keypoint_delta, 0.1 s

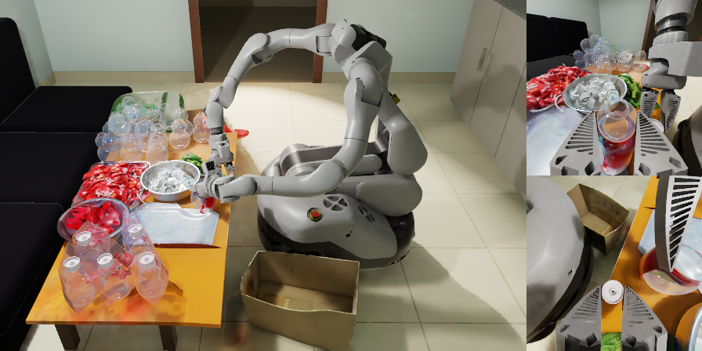R -153 1154 1583, 15 91 -40, -94 0 -35, 47. L -245 1070 1503, -38 51 77, 90 0 44, 85. Camera 1470, 0 56 83, 100 0 0

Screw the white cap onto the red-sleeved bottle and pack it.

R501495500494499497505499501 L500500500464500482536499517
